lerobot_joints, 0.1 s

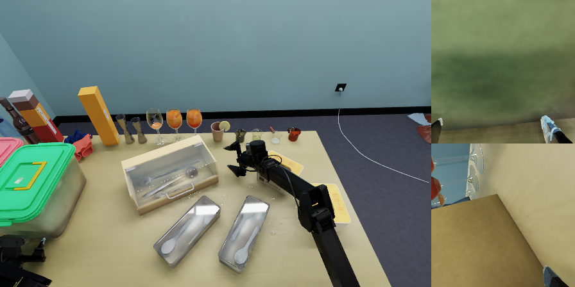R joints 20 148 123 -1 -29 87, 617 11 82, 56 73 -39, -41 -17 -90, 88. L joints 75 136 88 4 61 56, 293 769 32, 93 10 -35, 1 -97 -26, 79. Camera -65 76 859, 71 -1 -71, -4 -100 -2
{"right_j1.pos": 20.3, "right_j2.pos": 148.1, "right_j3.pos": 123.4, "right_j4.pos": -1.5, "right_j5.pos": -29.4, "right_j6.pos": 87.4, "right_grip.pos": 100, "left_j1.pos": 74.5, "left_j2.pos": 135.7, "left_j3.pos": 88.0, "left_j4.pos": 3.9, "left_j5.pos": 60.7, "left_j6.pos": 55.6, "left_grip.pos": 90}

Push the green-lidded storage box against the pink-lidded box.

{"right_j1.pos": 20.3, "right_j2.pos": 148.1, "right_j3.pos": 123.4, "right_j4.pos": -1.5, "right_j5.pos": -29.4, "right_j6.pos": 87.4, "right_grip.pos": 100, "left_j1.pos": 70.3, "left_j2.pos": 139.0, "left_j3.pos": 93.8, "left_j4.pos": 5.3, "left_j5.pos": 58.3, "left_j6.pos": 52.0, "left_grip.pos": 89}
